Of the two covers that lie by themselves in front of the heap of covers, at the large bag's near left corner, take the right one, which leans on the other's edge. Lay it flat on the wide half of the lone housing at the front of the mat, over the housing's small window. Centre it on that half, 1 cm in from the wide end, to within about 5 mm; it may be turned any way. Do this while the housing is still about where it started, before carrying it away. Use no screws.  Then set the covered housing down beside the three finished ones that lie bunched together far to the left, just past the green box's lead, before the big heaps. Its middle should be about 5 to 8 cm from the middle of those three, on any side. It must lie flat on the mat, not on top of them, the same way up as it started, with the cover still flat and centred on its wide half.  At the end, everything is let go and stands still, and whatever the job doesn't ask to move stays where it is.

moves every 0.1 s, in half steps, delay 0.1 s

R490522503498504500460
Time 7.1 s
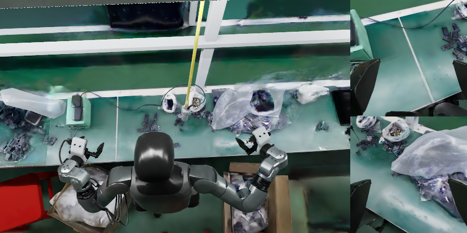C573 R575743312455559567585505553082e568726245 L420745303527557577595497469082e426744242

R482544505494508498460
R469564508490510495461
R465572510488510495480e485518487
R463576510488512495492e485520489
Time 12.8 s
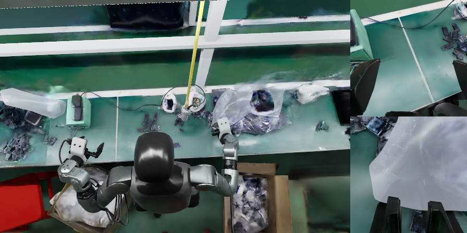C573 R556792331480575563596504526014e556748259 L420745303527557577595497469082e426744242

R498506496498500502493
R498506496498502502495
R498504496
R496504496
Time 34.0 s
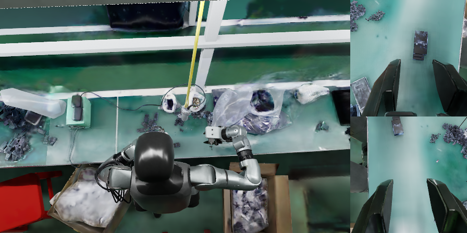C573 R536772312434575502504500600035e572726265 L498786306568572513523495403035e433755274

L518496495508510501500e505500510
L514492499506506498500e505500508
L512490503506504498500
L512488505506504496500
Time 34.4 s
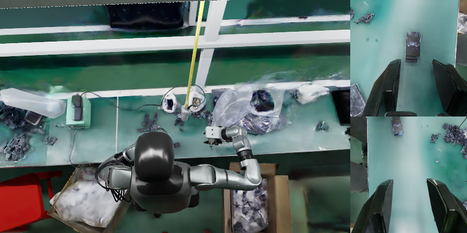C573 R536772312434575502504500600035e572726265 L499787304568573511519497402035e434754275

L512488503506504496500
L512488503504504496500
L508490503
L504494502
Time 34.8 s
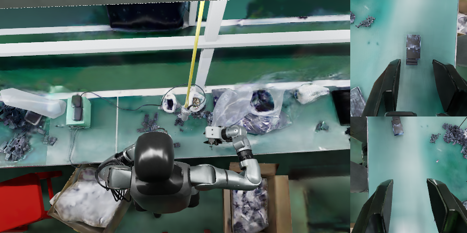C573 R536772312434575502504500600035e572726265 L500786305568572511518498402035e434754275

L502496500
hold
hold
hold
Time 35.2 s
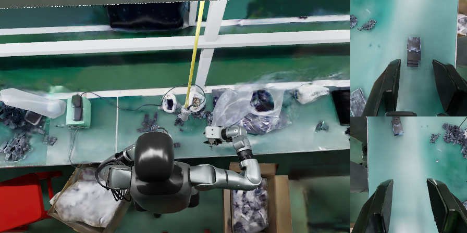C573 R536772312434575502504500600035e572726265 L500785305569572512518499402035e434754276

hold
L510504503
L518510505
L522518507
L520522507
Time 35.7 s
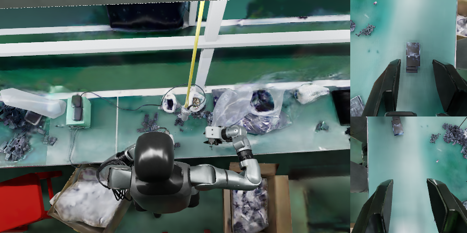C573 R536772312434575502504500600035e572726265 L502786305569571511517498401035e436755277

L518524507
L516526507
L510524507
L508522505
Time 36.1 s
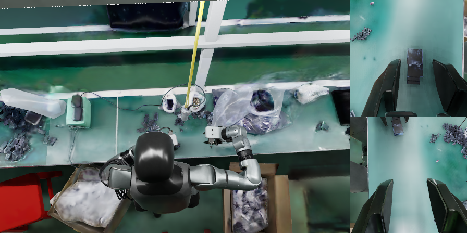C573 R536772312434575502504500600035e572726265 L506789306569571511517498402035e438756277

L504518504
L504514502
L502510502502500502495
L502506500502500500495
